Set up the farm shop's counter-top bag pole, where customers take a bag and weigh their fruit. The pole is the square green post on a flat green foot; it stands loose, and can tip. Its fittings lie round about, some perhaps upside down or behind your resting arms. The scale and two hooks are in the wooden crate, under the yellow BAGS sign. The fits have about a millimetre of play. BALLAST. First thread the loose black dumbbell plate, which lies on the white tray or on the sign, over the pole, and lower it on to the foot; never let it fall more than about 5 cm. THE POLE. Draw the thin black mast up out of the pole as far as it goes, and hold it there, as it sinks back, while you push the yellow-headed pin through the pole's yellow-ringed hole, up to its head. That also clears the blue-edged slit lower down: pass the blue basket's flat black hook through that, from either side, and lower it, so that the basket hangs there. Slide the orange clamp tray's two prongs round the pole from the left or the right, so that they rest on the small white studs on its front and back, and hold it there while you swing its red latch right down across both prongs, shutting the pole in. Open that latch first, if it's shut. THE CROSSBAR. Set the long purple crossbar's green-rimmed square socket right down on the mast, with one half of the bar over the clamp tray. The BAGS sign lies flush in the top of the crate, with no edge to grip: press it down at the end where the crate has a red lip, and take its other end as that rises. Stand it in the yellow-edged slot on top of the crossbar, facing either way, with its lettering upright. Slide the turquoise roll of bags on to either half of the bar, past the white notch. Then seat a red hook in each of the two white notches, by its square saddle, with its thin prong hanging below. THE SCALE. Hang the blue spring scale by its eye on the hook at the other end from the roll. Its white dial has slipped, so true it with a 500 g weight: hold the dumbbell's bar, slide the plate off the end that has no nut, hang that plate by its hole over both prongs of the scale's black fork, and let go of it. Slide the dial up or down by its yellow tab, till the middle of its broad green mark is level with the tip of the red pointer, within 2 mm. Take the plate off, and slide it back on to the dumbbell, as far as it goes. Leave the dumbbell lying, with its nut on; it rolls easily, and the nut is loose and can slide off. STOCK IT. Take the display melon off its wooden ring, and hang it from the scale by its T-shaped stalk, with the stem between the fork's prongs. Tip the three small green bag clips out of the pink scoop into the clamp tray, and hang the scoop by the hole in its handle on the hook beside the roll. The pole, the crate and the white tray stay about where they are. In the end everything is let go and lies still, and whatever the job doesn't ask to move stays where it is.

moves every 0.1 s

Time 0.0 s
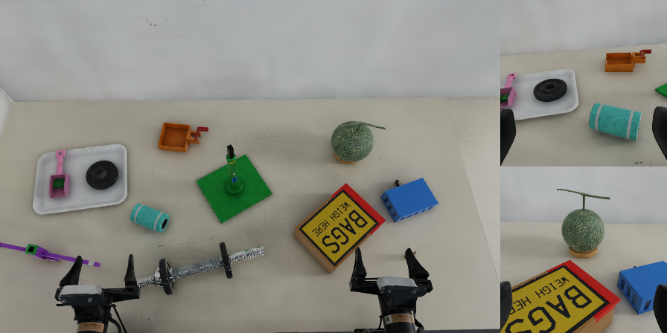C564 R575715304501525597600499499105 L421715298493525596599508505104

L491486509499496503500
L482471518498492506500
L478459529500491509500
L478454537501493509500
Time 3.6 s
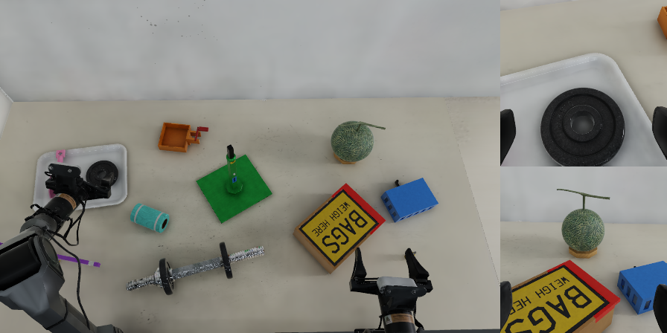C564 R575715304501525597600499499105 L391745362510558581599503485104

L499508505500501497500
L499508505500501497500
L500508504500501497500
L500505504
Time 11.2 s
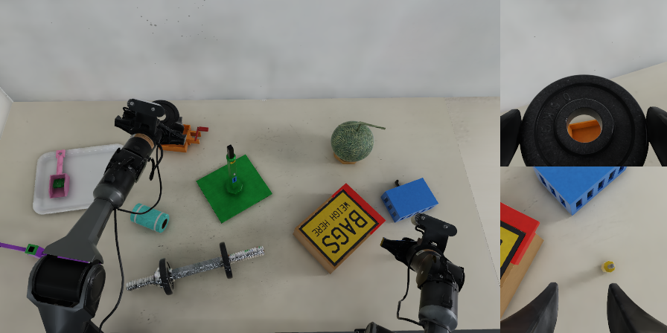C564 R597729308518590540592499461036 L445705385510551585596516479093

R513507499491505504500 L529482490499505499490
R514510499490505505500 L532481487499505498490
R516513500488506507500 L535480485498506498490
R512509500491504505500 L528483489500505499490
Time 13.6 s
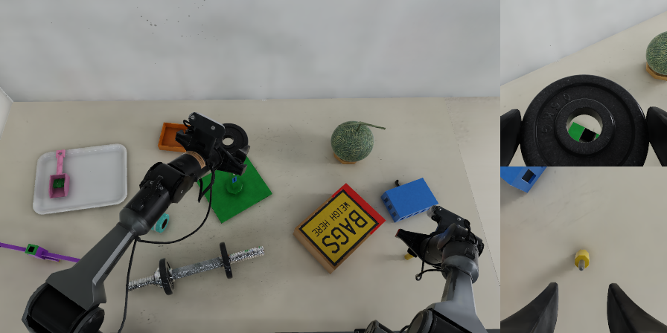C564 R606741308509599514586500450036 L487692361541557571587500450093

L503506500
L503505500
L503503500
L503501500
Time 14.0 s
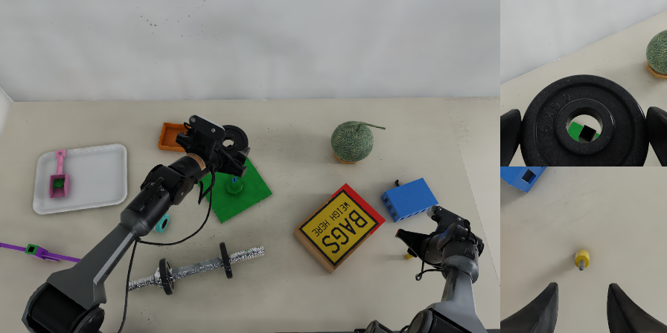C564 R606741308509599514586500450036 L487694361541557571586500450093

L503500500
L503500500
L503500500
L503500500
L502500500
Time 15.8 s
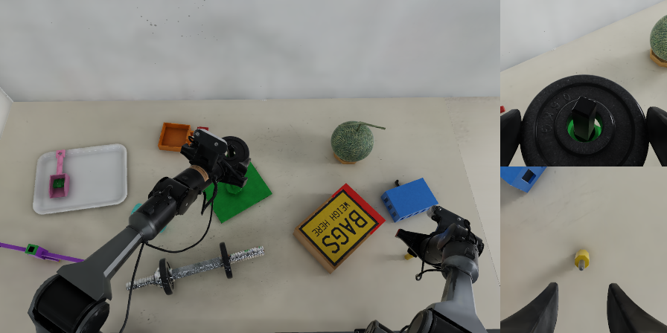C564 R606741308509599514586500450036 L488707360542556571586500449093

L500517501
L500515501
L500516501
L500518501
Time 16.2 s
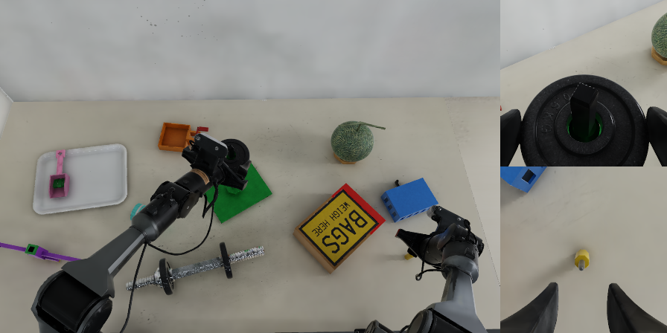C564 R606741308509599514586500450036 L488710361543555572586500449093

L499524500
L499527500
L499529500
L499530500
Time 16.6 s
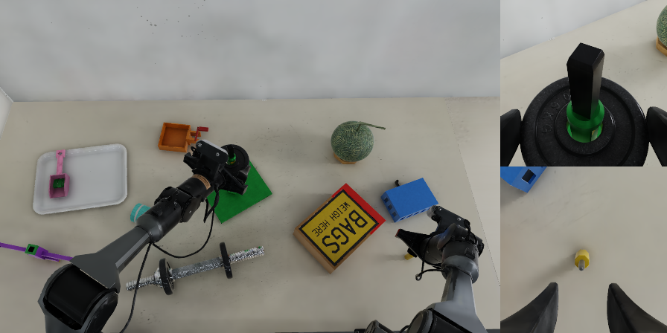C564 R606741308509599514586500450036 L488718361542556572586500449093

L499529500
L499528500
L499531500
L498533501
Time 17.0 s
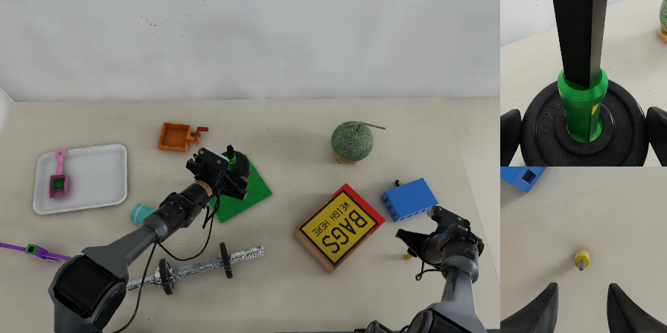C564 R606741308509599514586500450036 L488726360543555571586500448093

L497535501
L497535501
L497534501
L497536499499498501490
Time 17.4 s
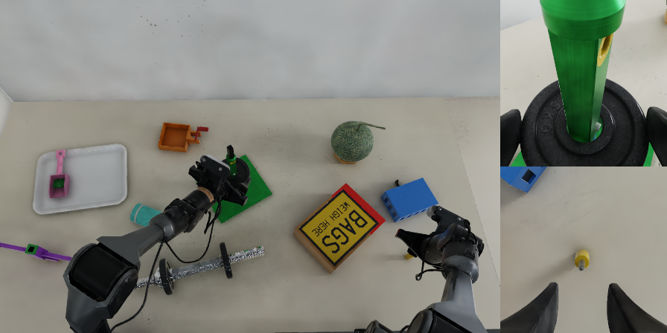C564 R606741308509599514586500450036 L488737361543555571586500448093

L497536499
L497533500
L498523499
L498521499
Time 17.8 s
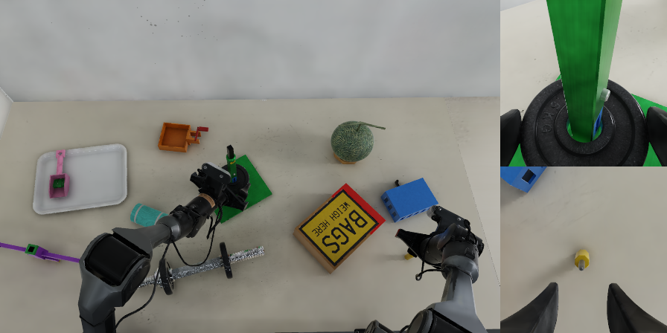C564 R606741308509599514586500450036 L488746361542555572586501449093

L499520499
L499520499
L498518498
L498515498
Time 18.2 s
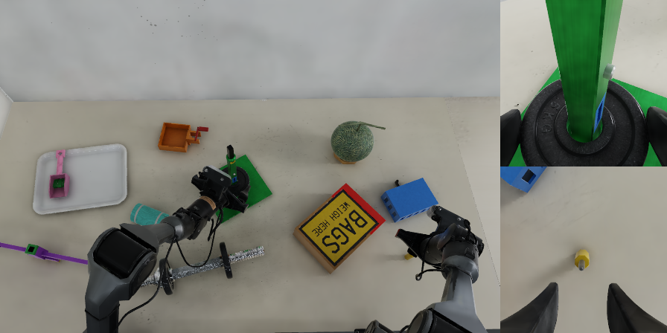C564 R606741308509599514586500450036 L488750361542555572586501449093

L498513498
L498513498
L498513498
L498513498
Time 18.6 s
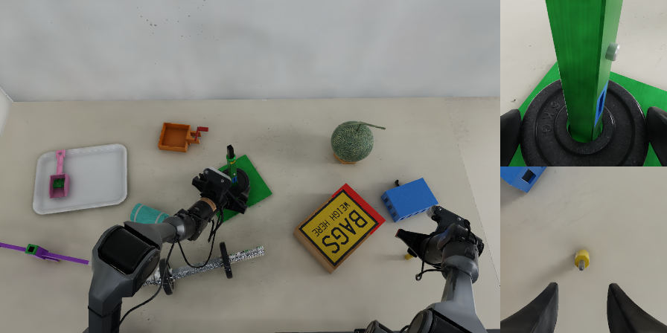C564 R606741308509599514586500450036 L488753361542555572586501449093

L498513498
L498511498
L498508498
L499505498
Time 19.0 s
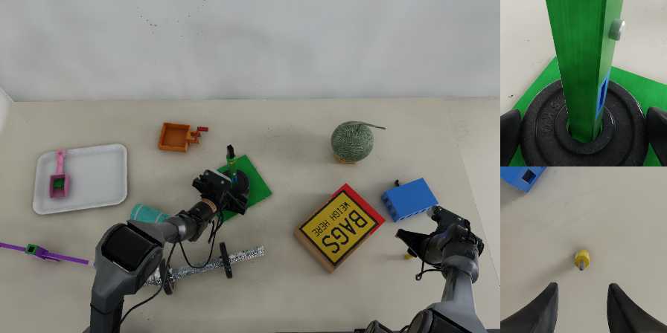C564 R606741308509599514586500450036 L488755361542555572586501450093

L499504498
L498504498
L499504498
L499504498
L499503499
L499502499
L499502499
L499502499
L499502499
L499502499
L499502499
L499502499
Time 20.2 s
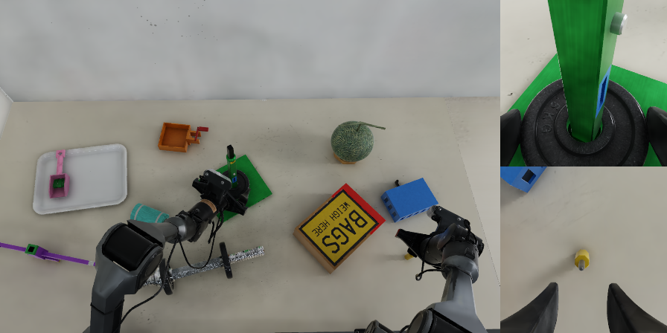C564 R606741308509599514586500450036 L488755361542555572586501450093

hold
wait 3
R501508504501498500500 L500501499499500500514
R502516508501497499500 L500501500499500500512
R504525510501497499500 L495492492499500501509
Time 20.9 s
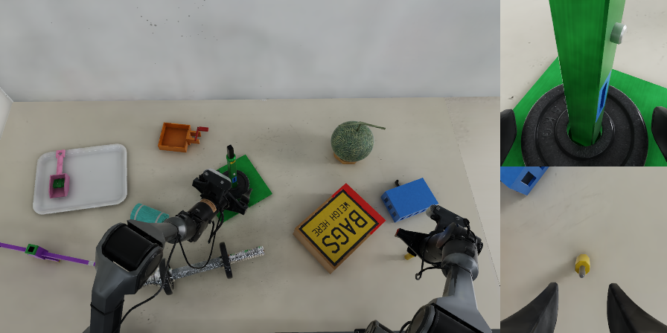C564 R607743309508599514587500451036 L488754361542553573587500450103

R503532508 L489485483
R501526505 L484481475497501502500
R500517503 L482484471496501503500
R499510502 L483483471496502503500
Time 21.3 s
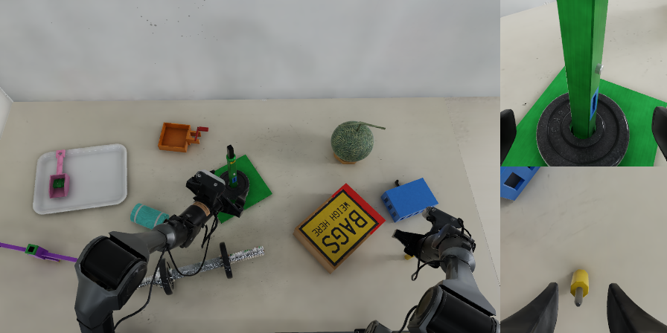C564 R608751311509599514587499451036 L485743356544551574586500449103

R498508501 L484480472498503503500
R498507501 L487487478498502502500
R497505500 L493484481501505501500
R497504500 L497480481503508500500
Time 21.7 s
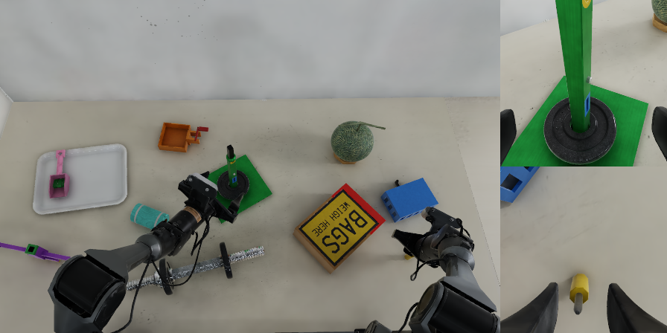C564 R609752311509599515587499451036 L483733350548547575584501446103

R497503499 L500478482505509500500
R497503499 L502475480507511499460
R497503499 L503473478508512498460
R498502500 L502479480506511499460
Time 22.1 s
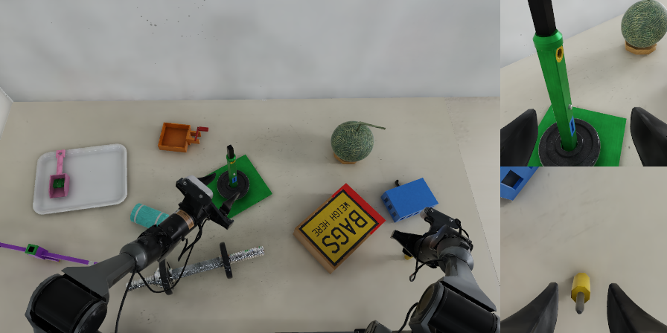C564 R608752311509599515588499452036 L485721345559536573576505436064

R499501500500500500463 L503480477506511499472
R500500500500500500463 L503480473506512499485
R500500500500500500480 L502484475505511500495
R500493499500500500495 L502485472505512500500
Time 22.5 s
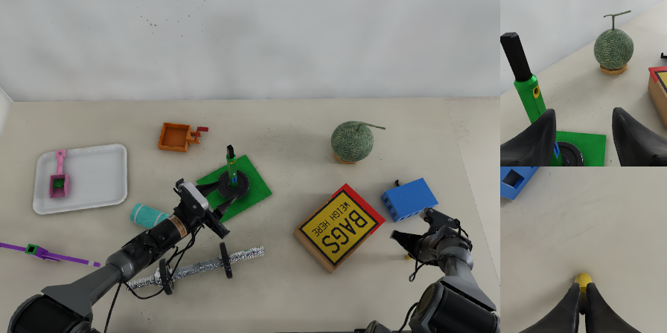C564 R608752311509599515588499452005 L487711337570526567567510427042

R501486499500500500495 L501486468505513500500
R501483499500500500495 L500489470504511501500
R501478500 L500492467504512501500
R502476500 L500494464504513502500
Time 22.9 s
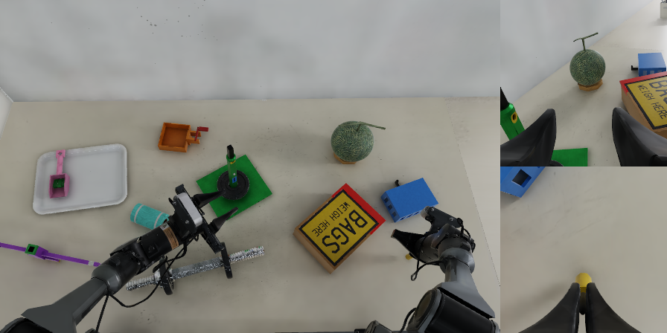C564 R607749311508599514588500452005 L489703327580519558556516418042

R503477501 L499496465503512503500
R503484501 L498499462503513504500
R503490500 L497502460502513505500
R503493499 L496505460501513505500
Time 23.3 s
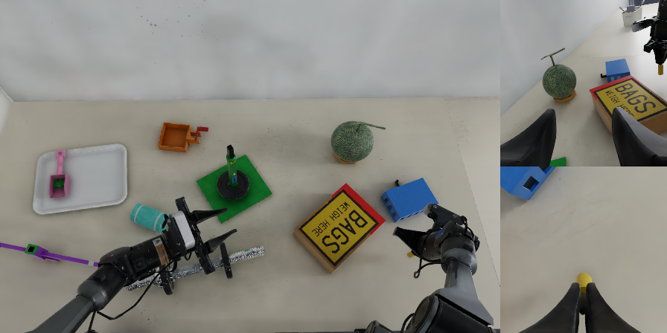C564 R607745311507599515588500453005 L490699314588516545541522411042

R504494500 L495509460501512506500
R504494500 L495512460500512507500
R503495500 L494514462500511507500
R502496500 L495513473499507506500
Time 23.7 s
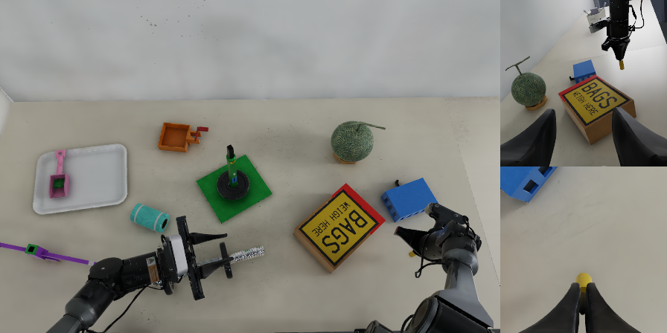C564 R607744311508599515588500453005 L489699300593519531525527407042

R501498500 L496515479499505506500
L497516483498504506500
L498516485498504506500
L498515487498503506500
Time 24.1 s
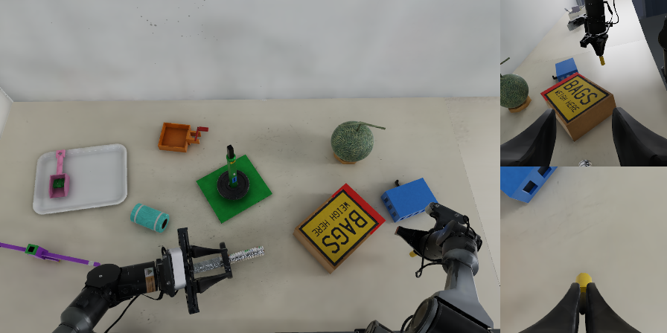C564 R608744311508599515588500452005 L489701293595522524517529406042

L498514490498502505500
L498513492498501504500
L498512493498500504500
L499512494498500504500
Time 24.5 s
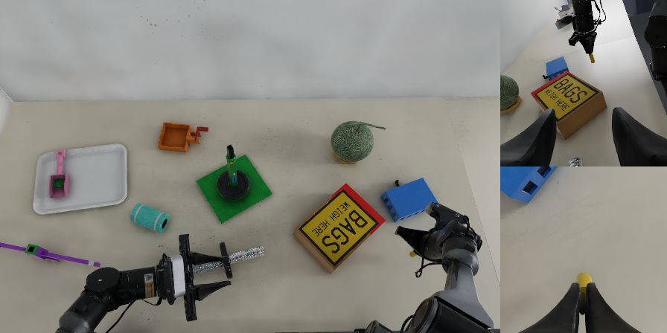C564 R608744311508599515588500452005 L489702289595524520513529405042

L499512494498501504500
L498513496498500504500
L498511499498499504500
L498510501498498503500
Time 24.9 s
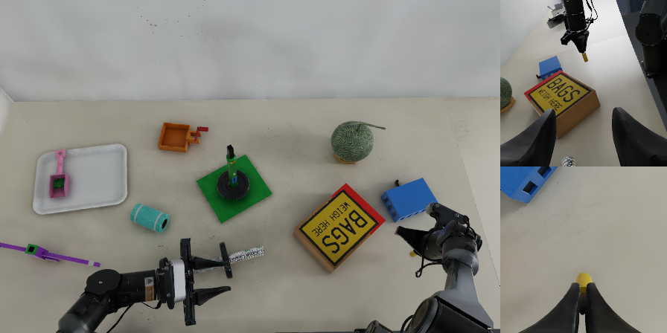C564 R608744311508599515588500452005 L489703287595525518510529405042

L498509502498498503500
L498509503498498503500
L498509503498497503500
L499508504498497502500
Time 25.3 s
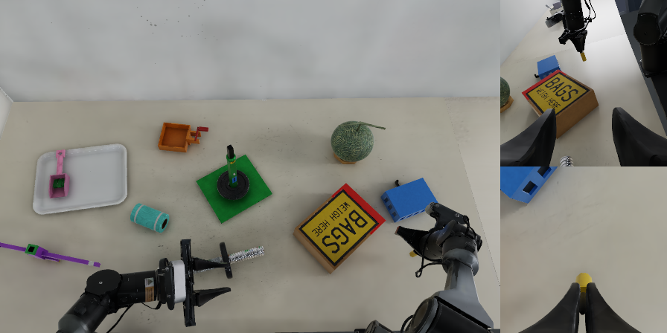C564 R608744311508599515588500452005 L489703287595526517509529405042

L499507504499497502500
L499505504
L499503504
L500501503
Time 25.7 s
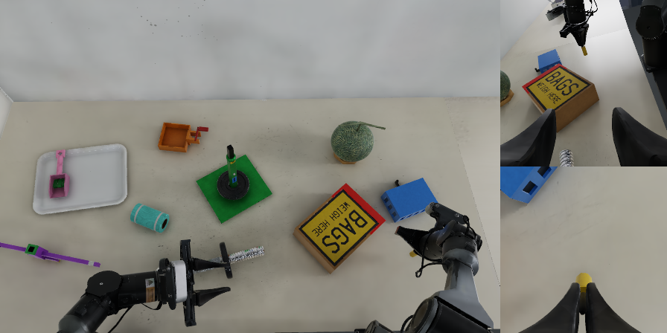C564 R608744311508599515588500452005 L489705287594528519511528405042

hold
hold
hold
hold
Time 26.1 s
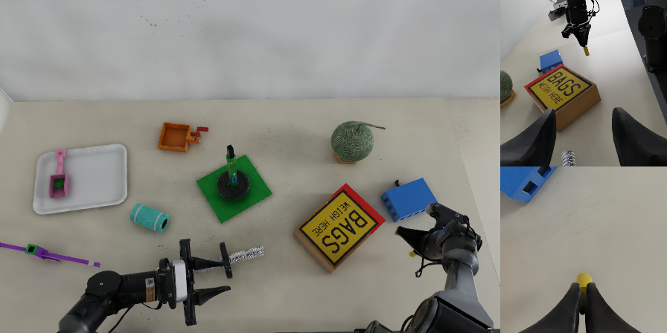C564 R608744311508599515588500452005 L489705288594528520511529405042

hold
R486494499501501503495
R472488498502502507495
R461484497503503510495
R468490496502502509495
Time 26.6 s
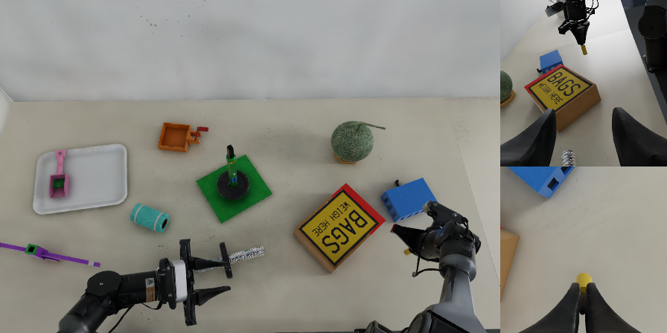C564 R601739311504598518587505451005 L489705287594528520511529405042

R466492495502502510495
R462491495503501511495
R455489495503501512495
R452489495503500513495
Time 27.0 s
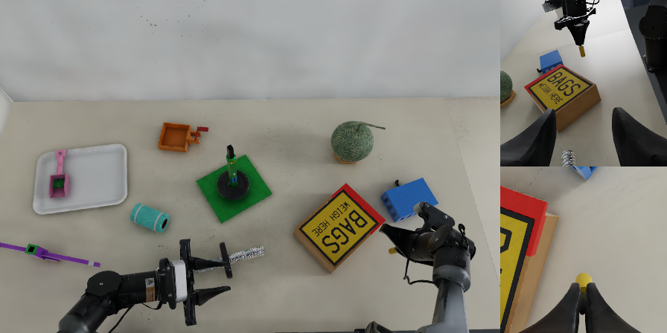C564 R590734310495597522585516450005 L489705287594528520511529405042

R452489495503499514495
R452489494504499514495
R452490494504498514495
R451491493503497514495
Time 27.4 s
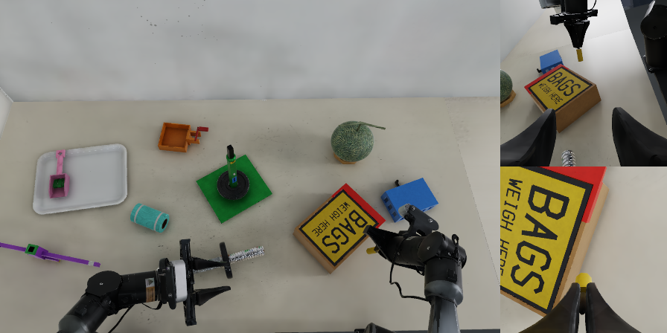C564 R576730308481595526583529453005 L489705287594528520511529405042

R451491493503497514495
R451491493503496514495
R452491492503496515495
R452491492503496515495
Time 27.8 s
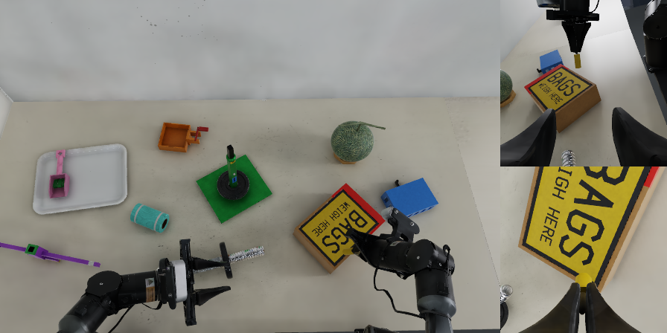C564 R562726306467590529580543458005 L489705287594528520511529405042

R452491491502495515495
R452491490502495515495
R453491490502495515495
R454491489502496516495
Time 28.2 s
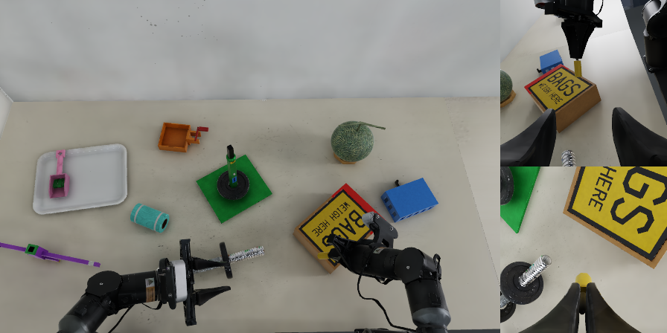C564 R547722302452583528575556464005 L489705287594528520511529405042

R455490490502497516495
R456489490502497516495
R457487490501498516495
R457486490499498516495
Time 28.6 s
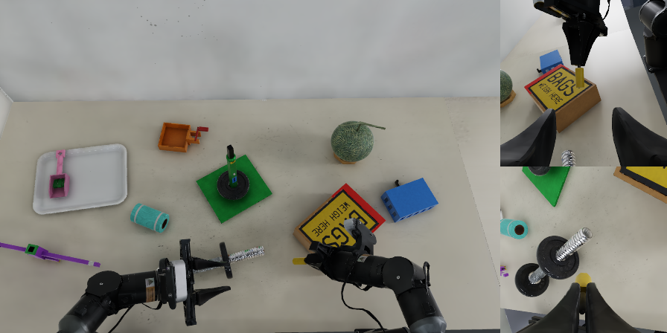C564 R532718298438573527567568469005 L489705287594528520511529405042

R458486490499499516495
R459484489497500516495
R461483489496501516495
R464483490496501515495
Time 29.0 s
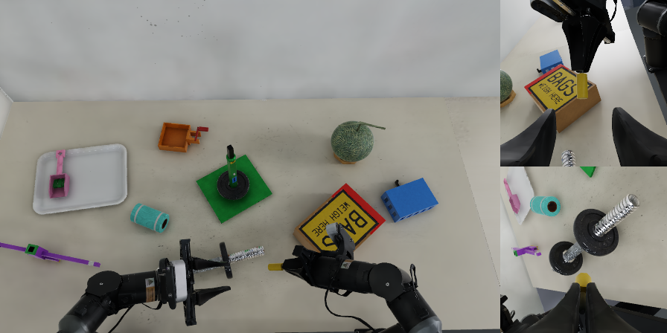C564 R519713294426563523555577468005 L489705287594528520511529405042

R474488494497501511495
R479490496497502508495
R482491496496502507495
R482492497496502506495
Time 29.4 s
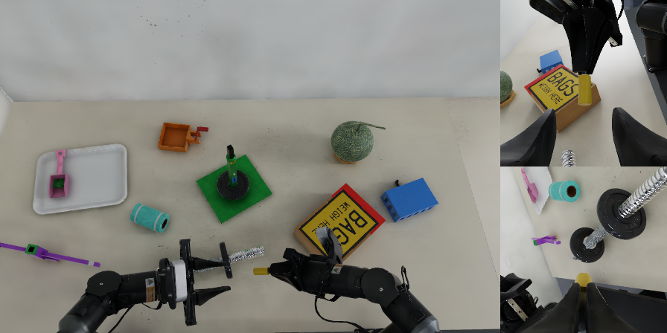C564 R512709291420556521548581466005 L489705287594528520511529405042

R484492499496502506495
R486492500497502505495
R488494501497502504495
R490495501498501504495
